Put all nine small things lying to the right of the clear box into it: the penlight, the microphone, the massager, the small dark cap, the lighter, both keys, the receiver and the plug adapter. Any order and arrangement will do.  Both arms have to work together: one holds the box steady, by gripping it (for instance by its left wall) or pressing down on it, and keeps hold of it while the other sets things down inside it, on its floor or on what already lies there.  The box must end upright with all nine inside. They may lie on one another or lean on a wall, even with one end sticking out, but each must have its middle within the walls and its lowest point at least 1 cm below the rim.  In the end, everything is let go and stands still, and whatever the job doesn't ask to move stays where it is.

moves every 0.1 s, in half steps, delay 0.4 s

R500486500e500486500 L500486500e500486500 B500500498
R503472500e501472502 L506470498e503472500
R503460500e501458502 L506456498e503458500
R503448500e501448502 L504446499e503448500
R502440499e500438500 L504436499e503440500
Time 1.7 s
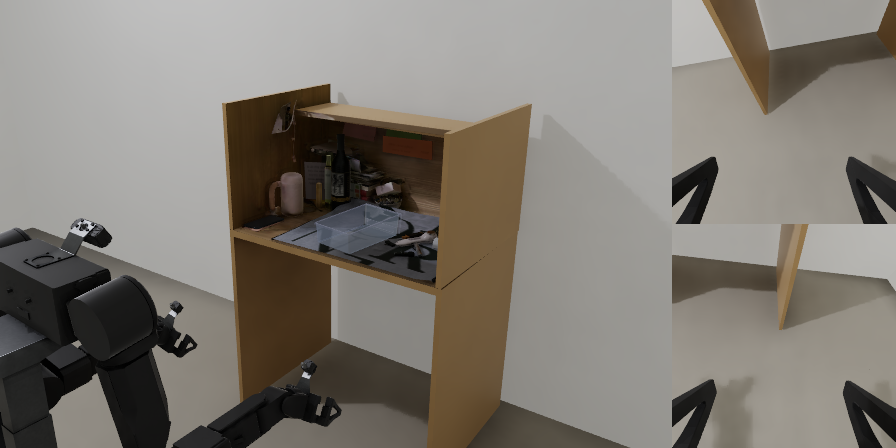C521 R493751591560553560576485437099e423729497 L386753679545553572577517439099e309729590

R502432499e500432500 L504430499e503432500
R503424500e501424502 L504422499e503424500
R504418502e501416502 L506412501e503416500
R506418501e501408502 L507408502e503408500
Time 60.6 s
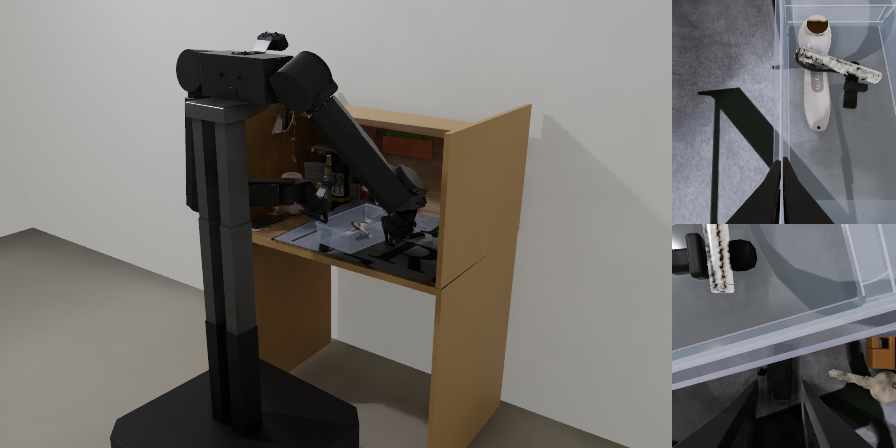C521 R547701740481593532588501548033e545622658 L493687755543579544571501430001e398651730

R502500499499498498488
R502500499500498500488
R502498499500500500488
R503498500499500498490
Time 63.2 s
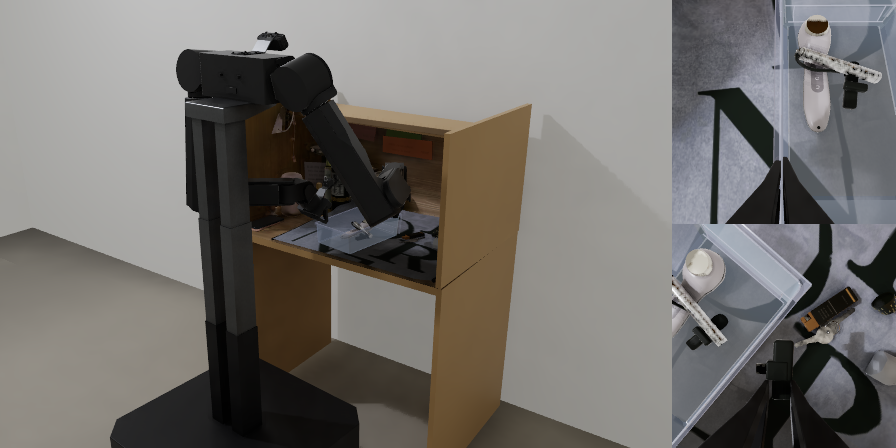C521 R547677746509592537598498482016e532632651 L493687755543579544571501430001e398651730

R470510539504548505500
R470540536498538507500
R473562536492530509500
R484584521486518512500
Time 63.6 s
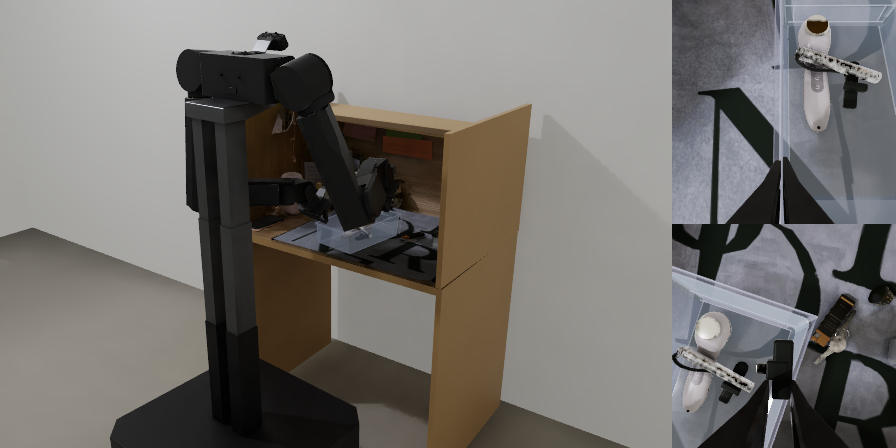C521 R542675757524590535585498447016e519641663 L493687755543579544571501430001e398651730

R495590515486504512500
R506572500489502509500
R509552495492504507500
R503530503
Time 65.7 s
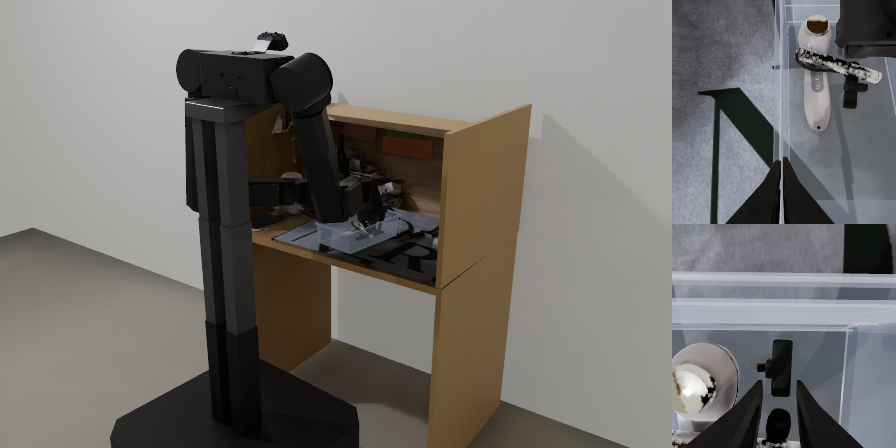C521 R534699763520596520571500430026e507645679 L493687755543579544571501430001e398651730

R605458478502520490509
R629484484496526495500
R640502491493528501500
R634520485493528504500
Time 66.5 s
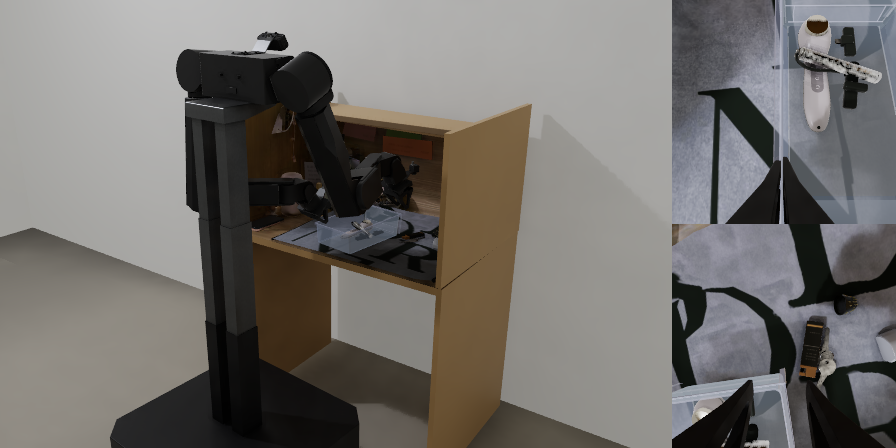C521 R564677765531592524555503417041e520638683 L493687755543579544571501430001e398651730

R504570480480504525500
R495556485488504513500
R488534492494500505500
R491516492
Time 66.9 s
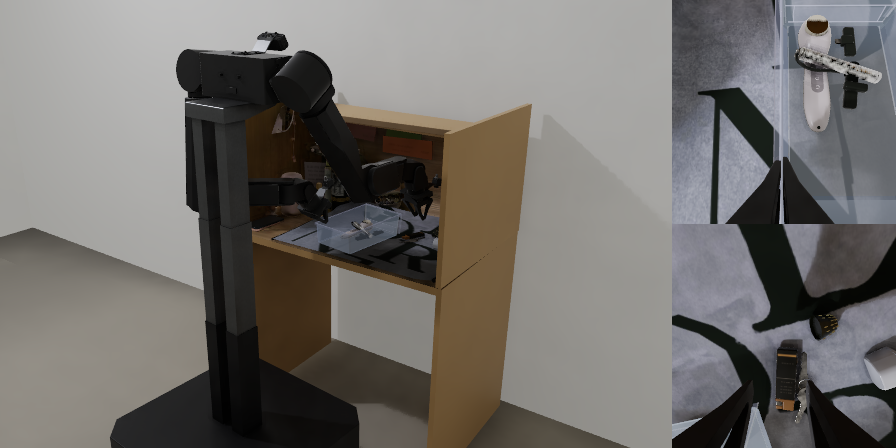C521 R573688763515598511550502414041e527632691 L493687755543579544571501430001e398651730

hold
hold
hold
R497506500
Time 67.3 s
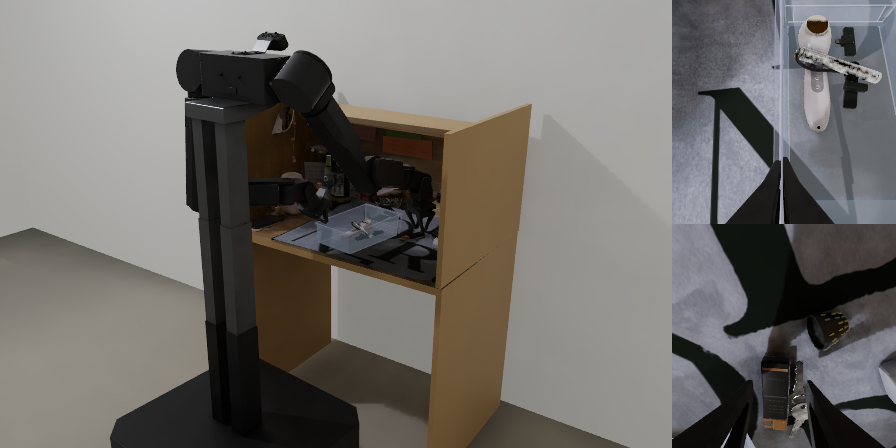C521 R573697761506600503549500413041e530627697 L493687755543579544571501430001e398651730

R496514501
R491516502
R490514503
R494512502
R497512503
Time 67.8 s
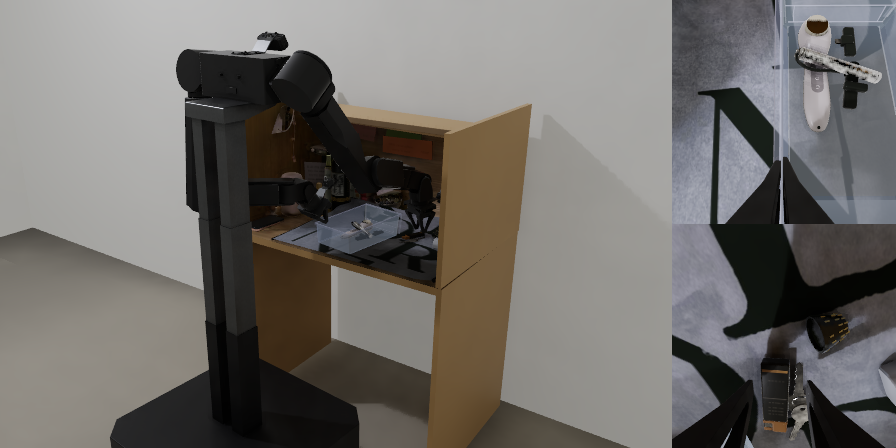C521 R573697761508600504549500413041e530627697 L493687755543579544571501430001e398651730

R497512500
R494508500
R496504501
R497502503500500503460
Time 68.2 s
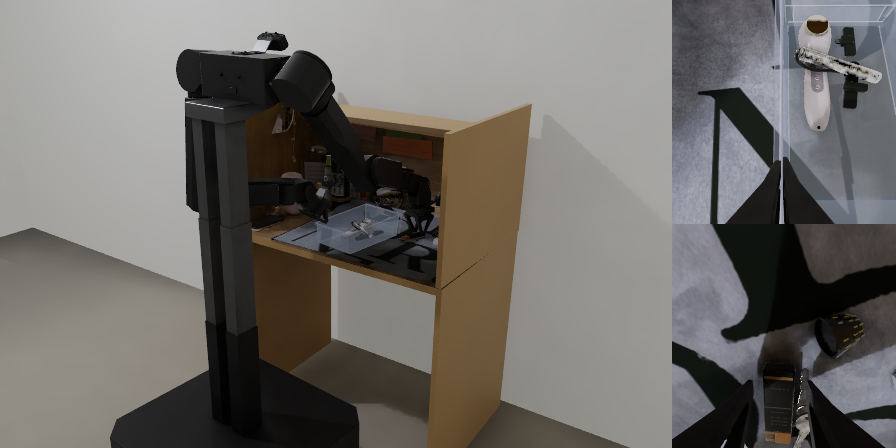C521 R572700762508600503549499413041e530627698 L493687755543579544571501430001e398651730

R497500503500500503460
R496500501501500502474
R494502500501500502478
R496502498498500501478
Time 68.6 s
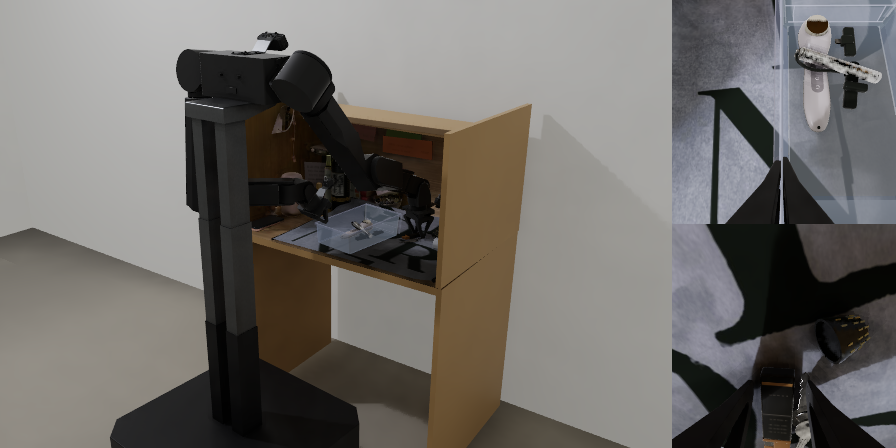C521 R572701761507600503549499413026e530626699 L493687755543579544571501430001e398651730

R496502498498500501478
hold
hold
hold
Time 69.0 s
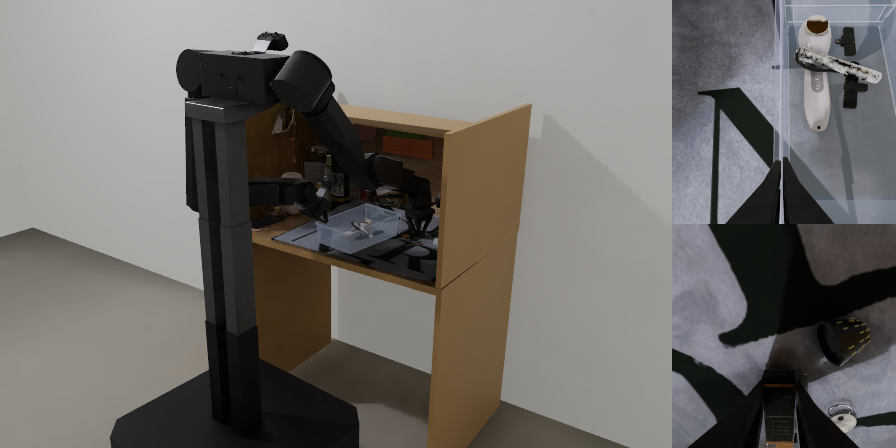C521 R572701762507600503549499413023e530626700 L493687755543579544571501430001e398651730

hold
R502476499
R502454499
R511416504508498485490
R521392497513498473490
R516386491521494461490
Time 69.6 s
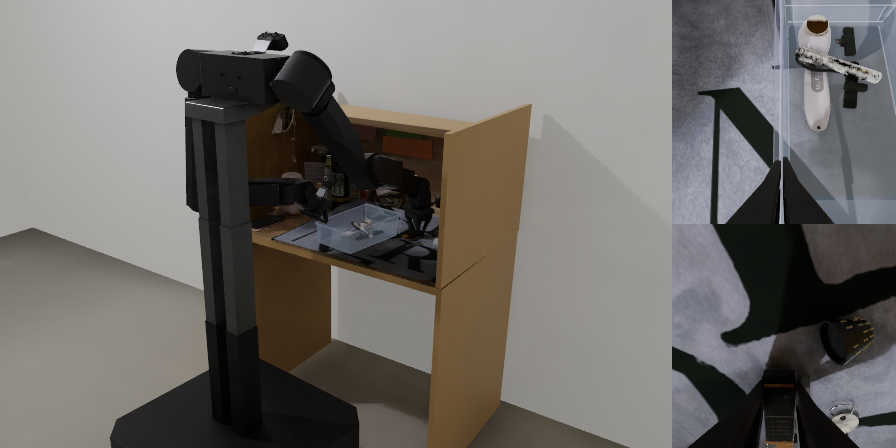C521 R571701762505600503549500413023e530627699 L493687755543579544571501430001e398651730

R509386492526494451490
R456414482524492469490
R413440469516492489490
R394468456510492494490
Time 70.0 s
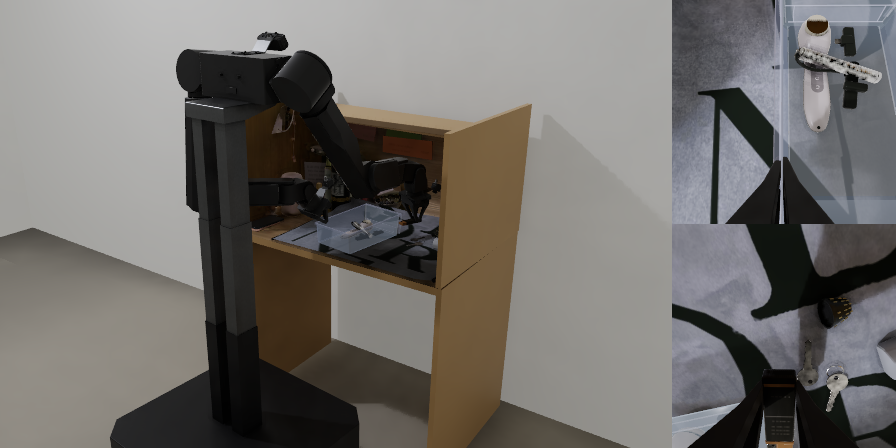C521 R570686763513599508549500413023e527631692 L493687755543579544571501430001e398651730

R389482456509492498490
R383488455508494501490
R381488460508494501490
R374498466510492502490
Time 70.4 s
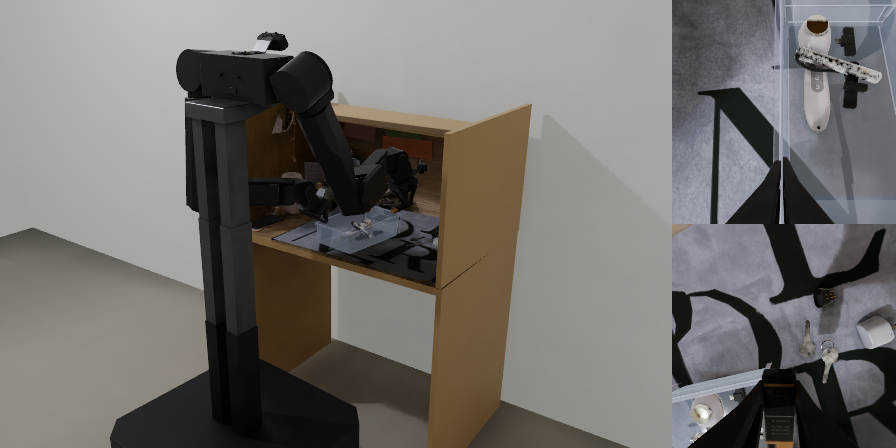C521 R556672758527594522553504415023e518641677 L493687755543579544571501430001e398651730

R373510469511492504490
R410556477496494517490
R443592488481494530490
R480600501477496528490
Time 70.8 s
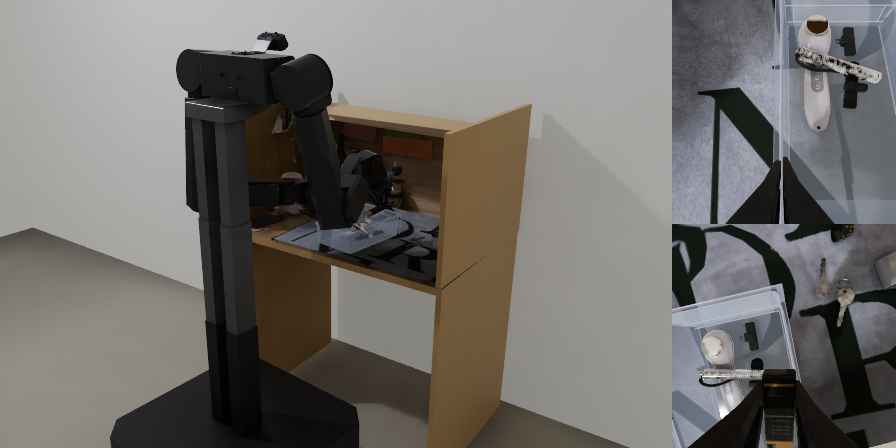C521 R533673749524593526556509417023e506647667 L493687755543579544571501430001e398651730

R500592503480498523490e526492530
R507566505486498515490e527492522
R514546498490498503490
R507530496
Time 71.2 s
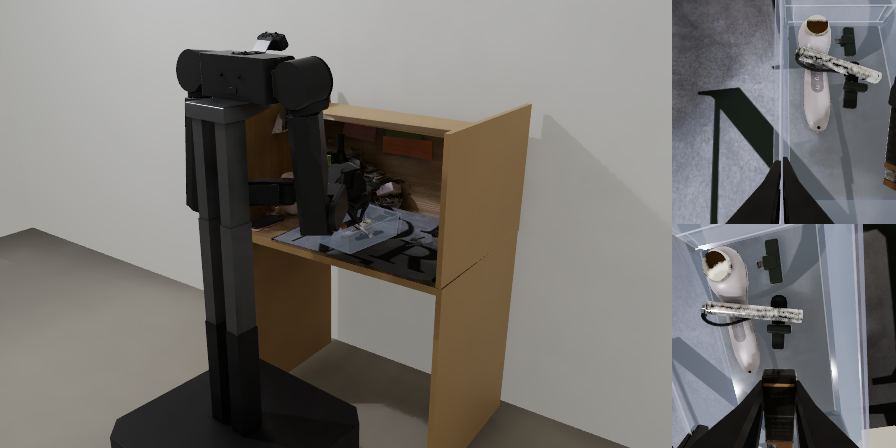C521 R517688746506598520558513419023e497649663 L493687755543579544571501430001e398651730

R508524493
R506516495497502500514
R502516490494502502510e516494500
R502514490496500501508e517494498
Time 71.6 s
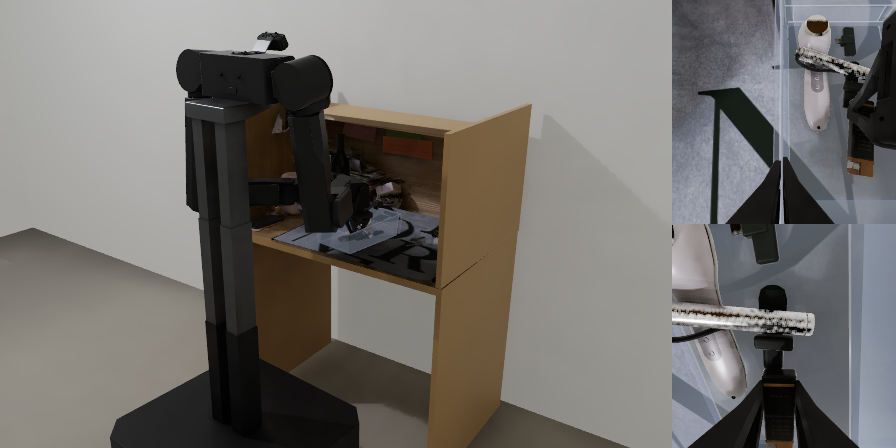C521 R517698747499599515558513419023e500648667 L493687755543579544571501430001e398651730

R509502495
R519496494
R517496496
R514496498
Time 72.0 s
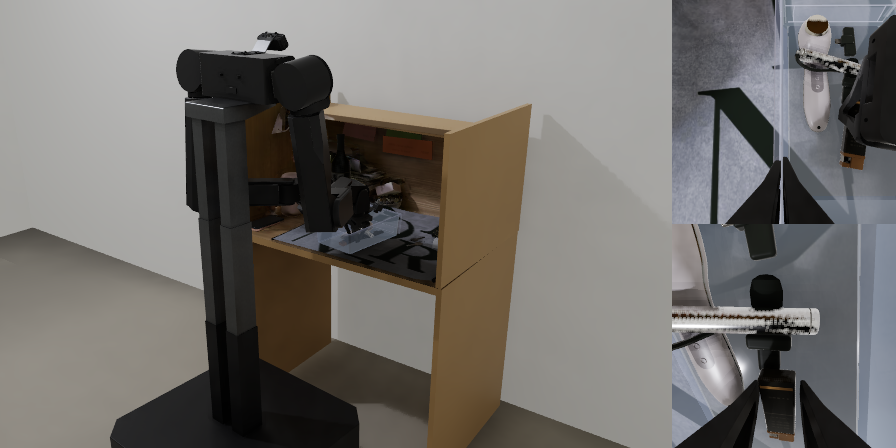C521 R516700748497599515557514419031e500648667 L493687755543579544571501430001e398651730

R507498499
hold
hold
hold
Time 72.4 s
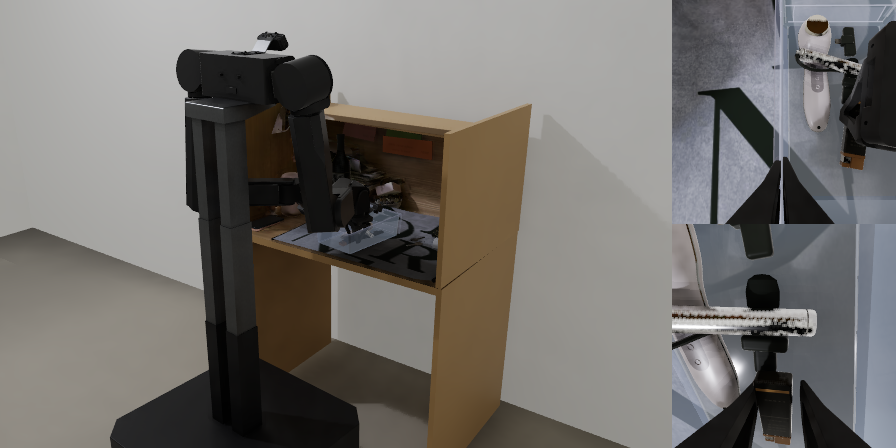C521 R518700747498599514557513419031e501648667 L493687755543579544571501430001e398651730

R502476499
R502452499
R513414502514502480500
R518390506527504464500
R527400501528498465507e517494459
R542426493522492470507e533488459
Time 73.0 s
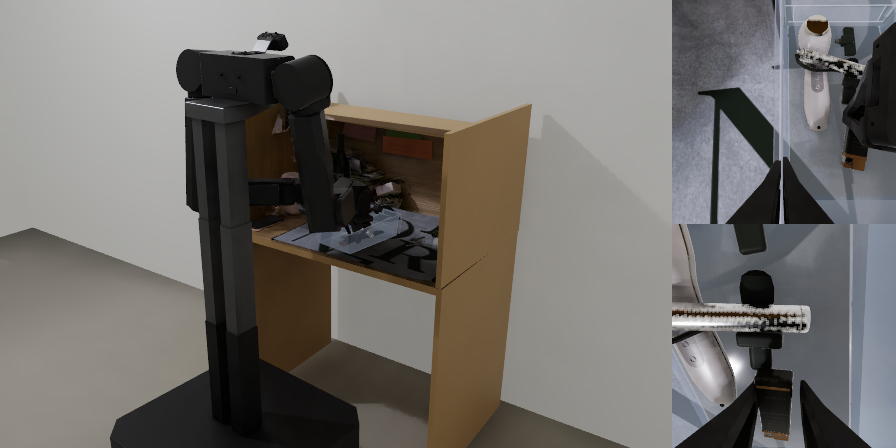C521 R517699746497599512557512419031e502648666 L493687755543579544571501430001e398651730

R592460497510486478500
R617486508502482487500
R645494513498484486500
R648504507494486487500
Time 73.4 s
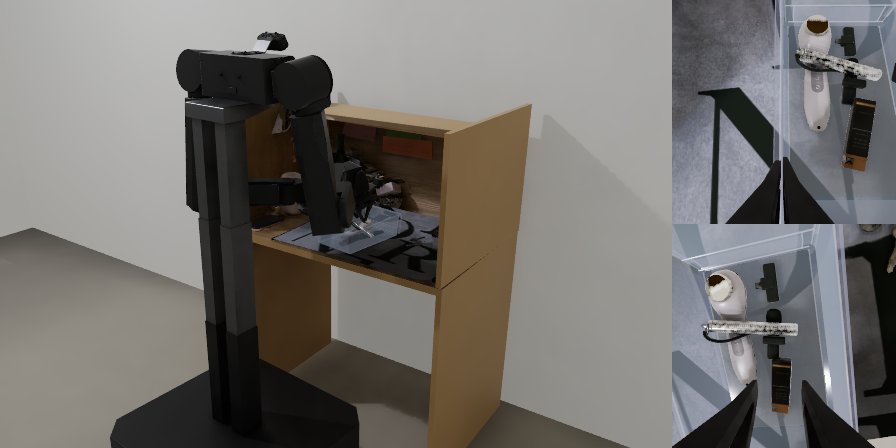C521 R524680747519594527559511420035e506647662 L493687755543579544571501430001e398651730

R633532502491486489500
R625550504492486491500
R576582493489496499500
R535604486488504505500
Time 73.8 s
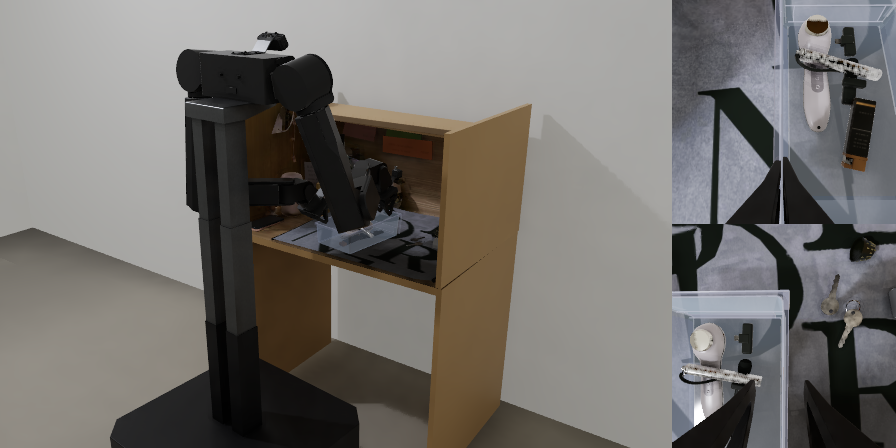C521 R549677750525591534573505432037e522640660 L493687755543579544571501430001e398651730

R498592489492502509500
R482570497495502510500
R480532507
R479514510
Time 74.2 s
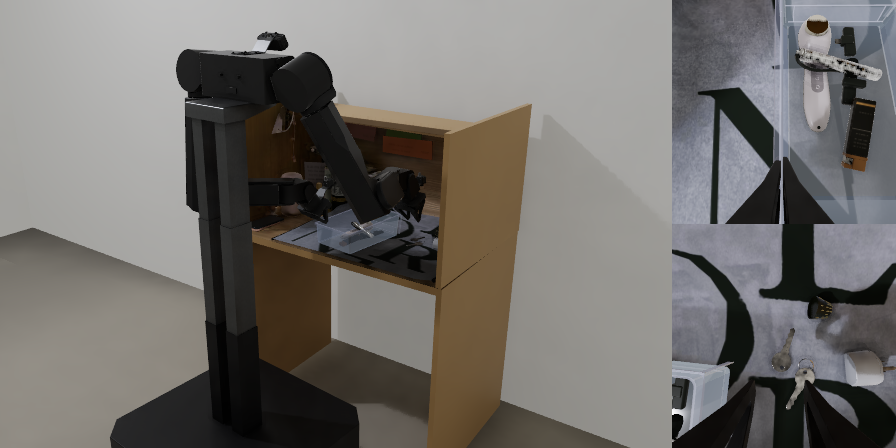C521 R567686751528590533578498437037e531634662 L493687755543579544571501430001e398651730

R484504511
R484504511
R484502511
R484502511
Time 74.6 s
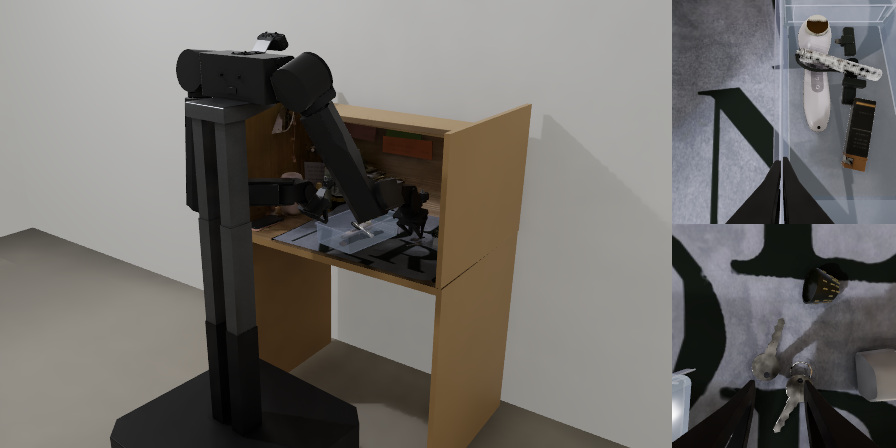C521 R568697749526592529577498436037e530635664 L493687755543579544571501430001e398651730

R487502509
R493500504
hold
hold
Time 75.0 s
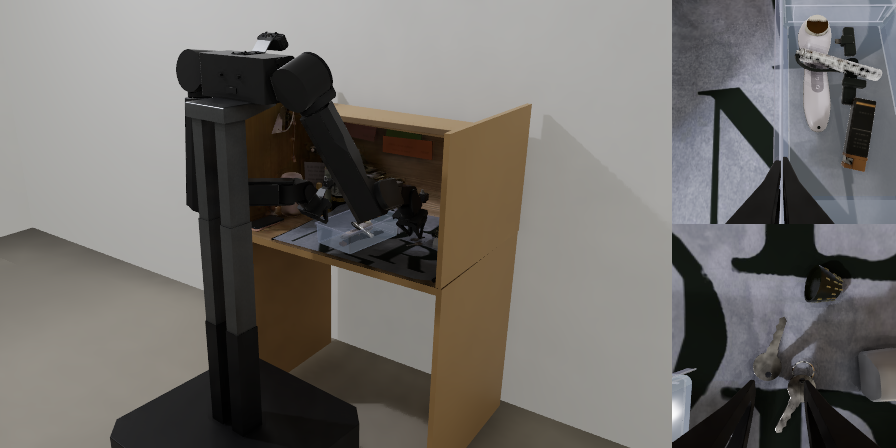C521 R567697750525592530577499437037e530635664 L493687755543579544571501430001e398651730

hold
R508502488490490506500
R516502476482482513500
R536494474484490506500
R549494468486494502500
R533504471487492503500
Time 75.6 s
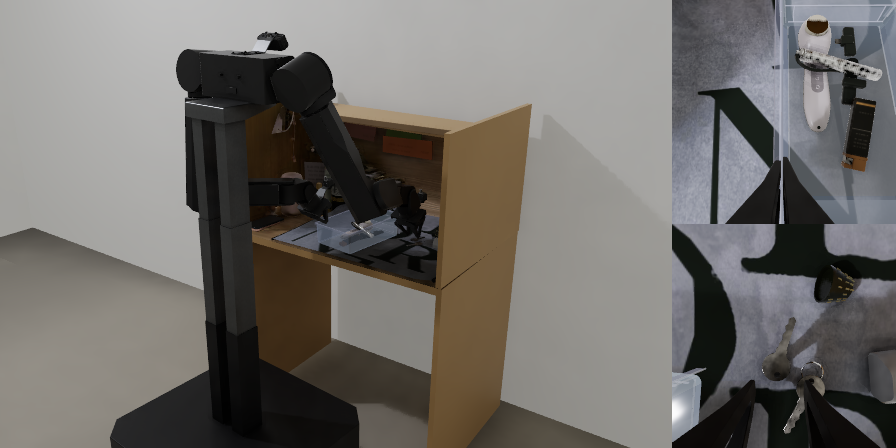C521 R564698751520594529580502440037e530635665 L493687755543579544571501430001e398651730

R528508474487492503500
R524502479490496501500
R525502484495502497500
R519506489
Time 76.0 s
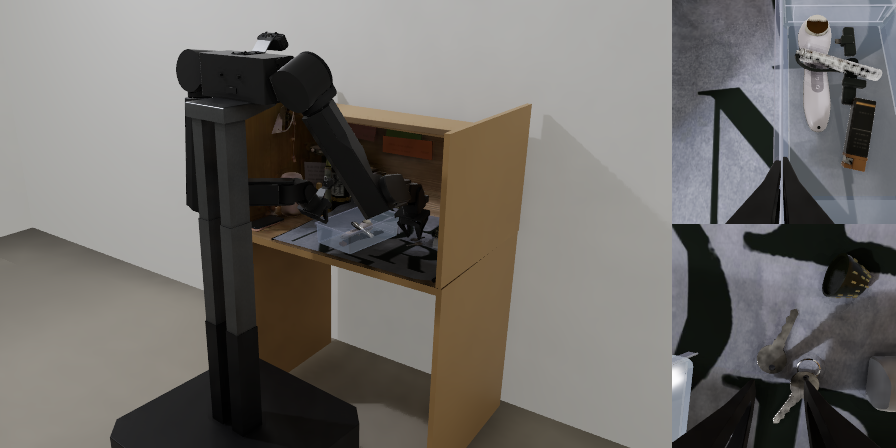C521 R567698748512597523585502447037e534632666 L493687755543579544571501430001e398651730

R515512487
R512508490
R512504492
R509506489
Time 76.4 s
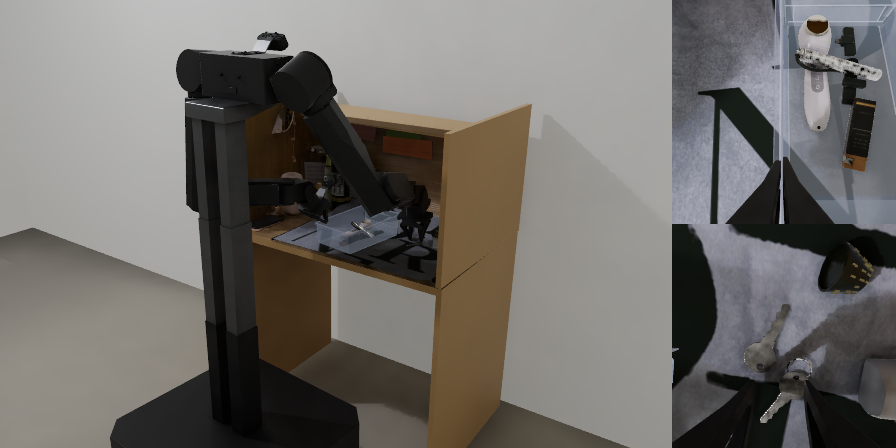C521 R568701746510598519586501449037e536630668 L493687755543579544571501430001e398651730

R509506489496500498495
R507504489497500500495
R507504489497500500492
R504504489497500500492
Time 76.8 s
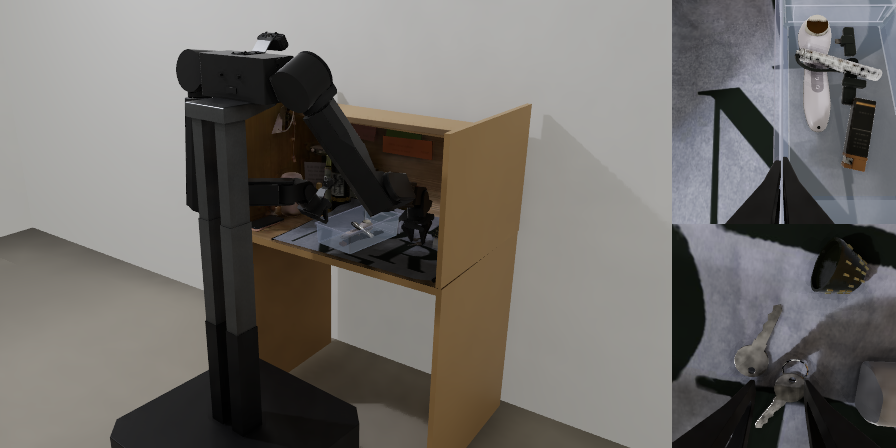C521 R569701746510598519586501449037e536630668 L493687755543579544571501430001e398651730

R504504489497500500492
R503502492499500498492
R503502492499500498492
R502504493497500500492
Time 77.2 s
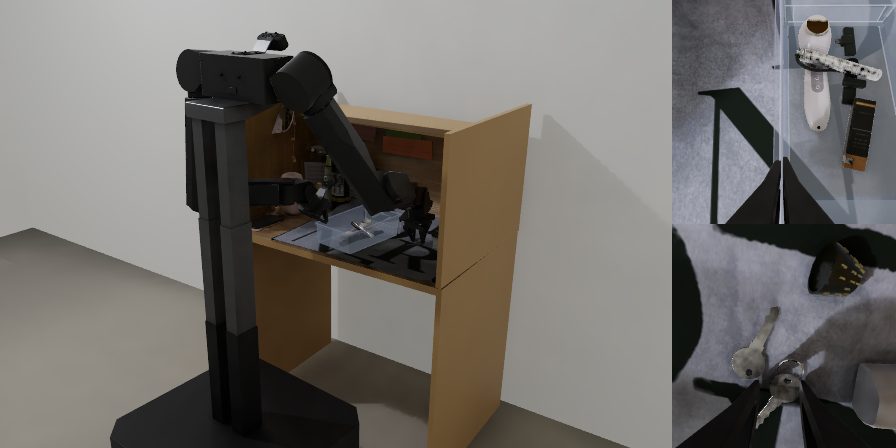C521 R570701746510598519586501449026e537630668 L493687755543579544571501430001e398651730

R502504493497500500492
R502504493499500498494
R502504493499500498495
R501504492497500500495
